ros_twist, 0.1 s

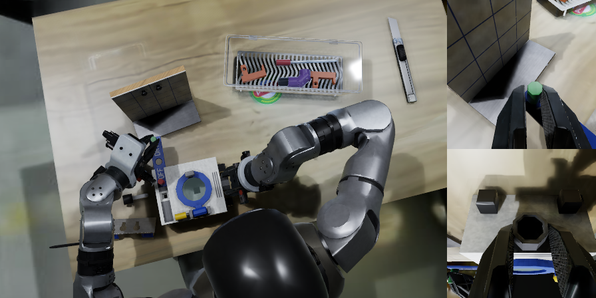R 169 -23 48, 13 49 -86, -97 26 0, 26. L 311 67 72, 41 -75 -51, -87 -49 1, 10. Camera 100 19 931, 15 -8 -99, -46 -89 0

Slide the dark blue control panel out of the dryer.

right_twist: {linear: {x: 0.000, y: 0.000, z: 0.000}, angular: {x: 0.00, y: 0.00, z: 0.00}}
right_gripper: {position: 0.000}
left_twist: {linear: {x: 0.029, y: -0.009, z: -0.002}, angular: {x: 0.00, y: 0.00, z: 0.00}}
left_gripper: {position: 0.000}
